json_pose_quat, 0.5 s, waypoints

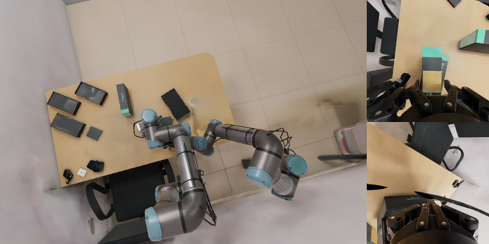R 316 430 101, 27 74 -61, -43 66 61, 6. L 408 438 140, 0 0 -100, 99 16 0, 75. Camera 167 325 1441, 17 -4 -98, -22 -97 0
{"right": {"position": [0.316, 0.430, 0.101], "rotation": [0.215, -0.151, 0.886, 0.383], "gripper": 0.006}, "left": {"position": [0.408, 0.438, 0.140], "rotation": [0.003, -0.649, -0.761, -0.001], "gripper": 0.075}}

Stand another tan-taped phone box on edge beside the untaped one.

{"right": {"gripper": 0.005}, "left": {"position": [0.407, 0.437, 0.143], "rotation": [0.002, -0.648, -0.761, -0.001], "gripper": 0.013}}
